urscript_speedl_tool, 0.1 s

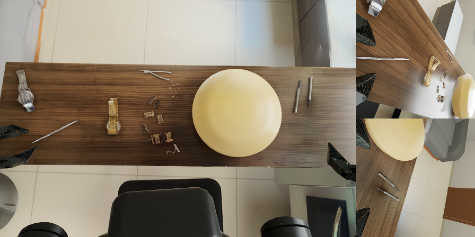R 424 704 114, -31 57 76, 93 0 38, 95. L -397 803 104, 70 60 39, 48 1 -88, 49. Camera 840, 2 98 20, 100 -2 0

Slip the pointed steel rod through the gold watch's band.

speedl(in_tool([0.000, 0.000, 0.000, 0.00, 0.00, 0.00]), a=5) # right
rq_move(0) # right
speedl(in_tool([-0.059, 0.004, 0.038, -0.05, -0.06, 0.02]), a=5) # left
rq_move(170) # left
